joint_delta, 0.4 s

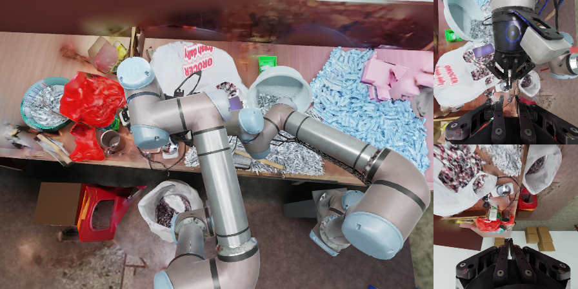R joints 133 -79 105 -167 -60 -21, 313 406 348, 16 83 -53, -98 18 -1, 6. L joints 99 -108 92 -74 -90 -69, 320 433 411, 0 1 -100, -98 19 0, 29. Camera 10 283 1208, 27 -2 -96, -9 -100 0

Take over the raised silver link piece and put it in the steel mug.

R500500500500500500494 L500497512490500500501
